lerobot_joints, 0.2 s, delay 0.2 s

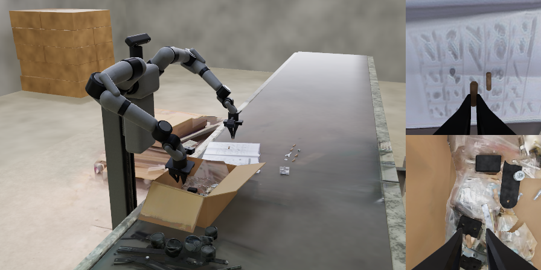R joints -42 86 -60 -111 10 5 -59, 331 -315 111, -9 31 -95, 99 -2 -10, 24. L joints -45 79 -65 -108 4 21 -49, 367 335 78, 5 -11 -99, -99 -13 -3, 6. Camera 903 -1660 839, -32 89 -34, 94 34 0
{"right_j1.pos": -42.3, "right_j2.pos": 86.4, "right_j3.pos": -60.1, "right_j4.pos": -110.5, "right_j5.pos": 10.1, "right_j6.pos": 5.3, "right_j7.pos": -59.5, "right_grip.pos": 27, "left_j1.pos": -44.6, "left_j2.pos": 79.2, "left_j3.pos": -65.3, "left_j4.pos": -108.1, "left_j5.pos": 3.7, "left_j6.pos": 20.5, "left_j7.pos": -48.7, "left_grip.pos": 6}

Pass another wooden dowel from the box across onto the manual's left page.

{"right_j1.pos": -42.5, "right_j2.pos": 83.4, "right_j3.pos": -60.3, "right_j4.pos": -108.9, "right_j5.pos": 4.2, "right_j6.pos": 13.2, "right_j7.pos": -63.4, "right_grip.pos": 27, "left_j1.pos": -42.7, "left_j2.pos": 73.1, "left_j3.pos": -66.4, "left_j4.pos": -104.3, "left_j5.pos": -1.4, "left_j6.pos": 29.5, "left_j7.pos": -49.0, "left_grip.pos": 0}
